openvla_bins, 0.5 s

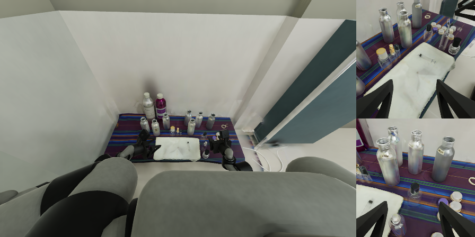R 222 121 703, -22 -41 89, 97 -15 17, 62. L -118 133 624, 72 -13 68, 61 60 -53, 52. Base. Camera 763, 2 -68 -73

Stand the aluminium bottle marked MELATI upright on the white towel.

145 91 168 126 130 133 173 128 128 128 128 128 128 151 128 128 128
